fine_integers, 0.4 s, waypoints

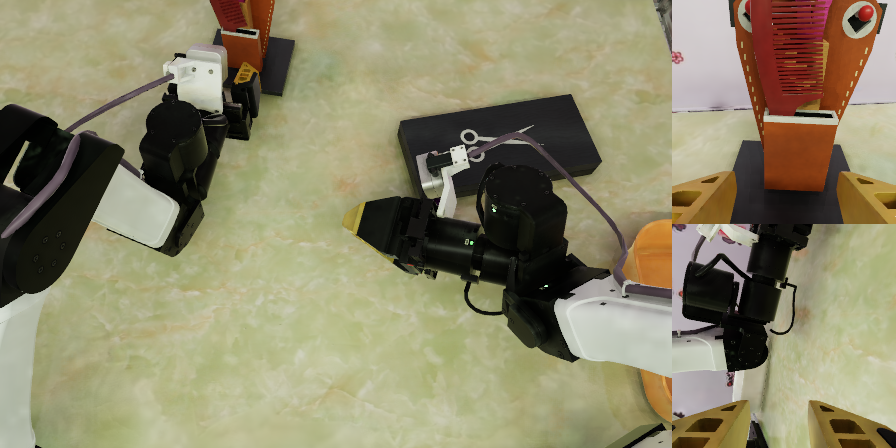R 274 -47 116, 36 89 -30, 14 -36 -92, 29. L 520 120 79, 98 -18 -6, -18 -98 4, 51. Camera 2 3 707, 42 -4 -91, -2 -100 4
27423,-4689,11623,-18948,1111,-4434,2904,51974,11973,7915,21830,-1505,20386,5076

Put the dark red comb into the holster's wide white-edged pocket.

27420,-4689,11621,-18952,1108,-4430,2964,50252,12057,11691,20748,-1161,21147,5062
